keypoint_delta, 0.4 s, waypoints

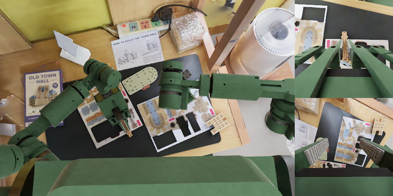R 116 999 305, 16 98 14, 60 2 -80, 83. L -89 1127 180, 24 88 -40, -87 2 -48, 10. Camera 1160, 0 97 26, 100 0 0

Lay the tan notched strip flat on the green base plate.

R500500500497500504503500497 L506500534554498529530497542
